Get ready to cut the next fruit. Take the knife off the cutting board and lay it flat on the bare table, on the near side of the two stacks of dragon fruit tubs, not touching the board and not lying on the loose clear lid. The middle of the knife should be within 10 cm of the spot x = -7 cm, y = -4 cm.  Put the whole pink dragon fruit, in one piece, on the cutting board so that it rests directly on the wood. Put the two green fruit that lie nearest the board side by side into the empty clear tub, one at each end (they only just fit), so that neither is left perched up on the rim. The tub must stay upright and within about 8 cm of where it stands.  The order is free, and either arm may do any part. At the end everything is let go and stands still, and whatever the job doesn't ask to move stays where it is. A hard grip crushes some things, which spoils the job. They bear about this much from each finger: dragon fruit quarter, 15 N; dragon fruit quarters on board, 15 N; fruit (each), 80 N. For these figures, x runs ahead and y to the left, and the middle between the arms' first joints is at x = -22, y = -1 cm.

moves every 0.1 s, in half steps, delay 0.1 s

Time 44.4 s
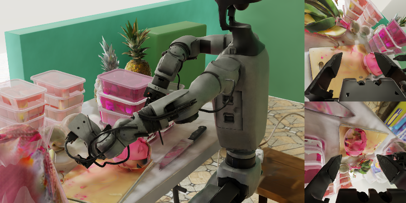C521 R494630537462589475490469405082e528586591 L459633505459541582562447558081e516594483

hold
hold
hold
hold
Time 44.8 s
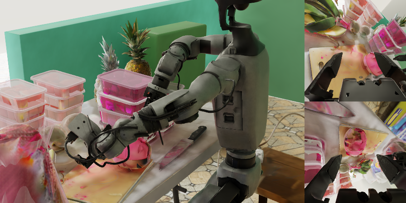C521 R494630537462589475490469405082e528586591 L459633505459541582562447558081e516594483

hold
hold
hold
hold
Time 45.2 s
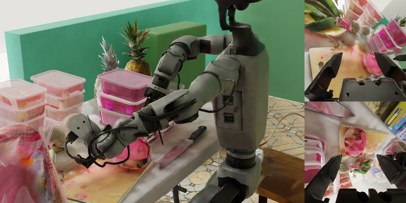C521 R494630537462589475490469405082e528586591 L459633505459541582562447558081e516594483

hold
hold
